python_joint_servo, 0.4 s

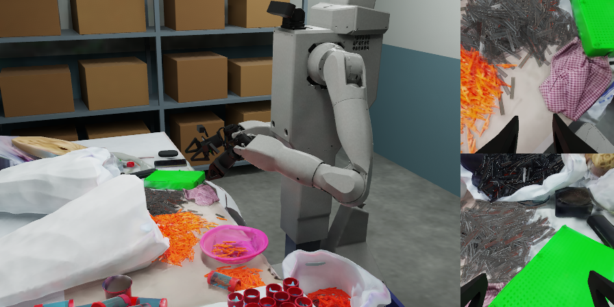R joints 32 -5 -3 126 -4 -26 0, 444 -251 156, 93 0 -37, 1 -100 2, 89. L joints 11 38 -48 -123 55 54 -26, 427 -5 150, 47 -47 -74, -67 -74 5, 31. Camera 951 1708 897, -31 -89 -34, -94 33 0
right.servo_j([0.553, -0.079, -0.060, 2.197, -0.078, -0.456, 0.008])
right.gripper.move(0.089)
left.servo_j([0.184, 0.663, -0.833, -2.154, 0.961, 0.942, -0.448])
left.gripper.move(0.031)

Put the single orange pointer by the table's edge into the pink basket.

right.servo_j([0.553, -0.081, -0.066, 2.197, -0.082, -0.456, 0.012])
left.servo_j([0.504, 0.797, -1.170, -2.086, 1.295, 0.940, -0.627])
